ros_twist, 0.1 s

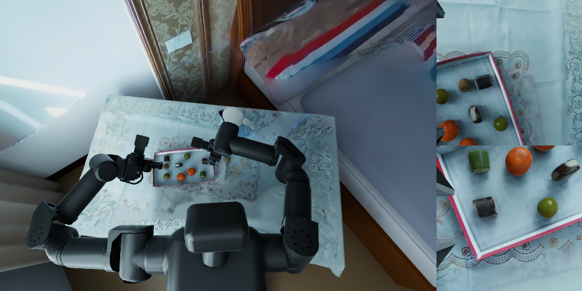R 412 13 79, 6 17 -98, 96 -29 1, 52. L 371 308 173, 38 -10 -92, -26 -97 0, 107. Camera 64 -15 1219, 34 0 -94, -2 -100 -1

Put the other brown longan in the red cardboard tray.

right_twist: {linear: {x: 0.020, y: -0.129, z: -0.022}, angular: {x: -0.20, y: 0.02, z: -0.67}}
right_gripper: {position: 0.053}
left_twist: {linear: {x: 0.000, y: 0.000, z: 0.000}, angular: {x: 0.00, y: 0.00, z: 0.00}}
left_gripper: {position: 0.106}
